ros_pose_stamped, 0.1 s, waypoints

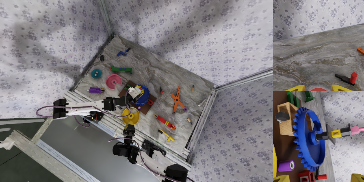R 95 -29 155, 87 44 -21, 31 -17 93, 50. L 332 16 252, 91 -34 -23, -34 -94 1, 19. Camera 168 -44 942, 20 11 -97, 50 -87 0
right_pose: {position: {x: 0.0953, y: -0.0289, z: 0.1553}, orientation: {x: 0.500, y: 0.594, z: 0.580, w: 0.245}}
right_gripper: {position: 0.0495}
left_pose: {position: {x: 0.3323, y: 0.0158, z: 0.2519}, orientation: {x: 0.774, y: -0.134, z: 0.609, w: 0.112}}
left_gripper: {position: 0.0194}

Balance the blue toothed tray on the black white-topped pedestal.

right_pose: {position: {x: 0.0954, y: -0.0290, z: 0.1554}, orientation: {x: 0.501, y: 0.595, z: 0.580, w: 0.243}}
left_pose: {position: {x: 0.3329, y: 0.0157, z: 0.2498}, orientation: {x: 0.775, y: -0.131, z: 0.609, w: 0.110}}
left_gripper: {position: 0.0000}
